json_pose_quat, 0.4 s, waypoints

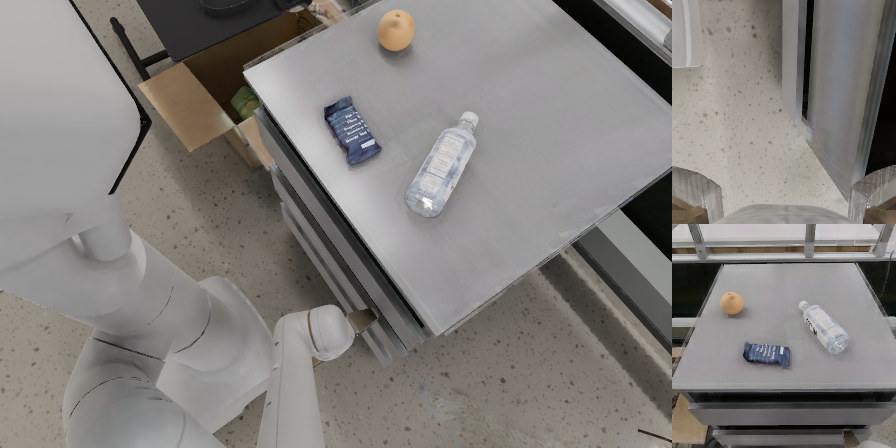R 260 -227 -350, 22 -6 -97, 98 -2 22, 182. Camera 182 -310 685, 21 29 -93, 82 -58 0
{"arm": {"position": [0.260, -0.227, -0.350], "rotation": [0.098, 0.712, 0.693, 0.057], "gripper": 0.182}}

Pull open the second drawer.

{"arm": {"position": [0.306, -0.219, -0.399], "rotation": [0.108, 0.711, 0.691, 0.079]}}
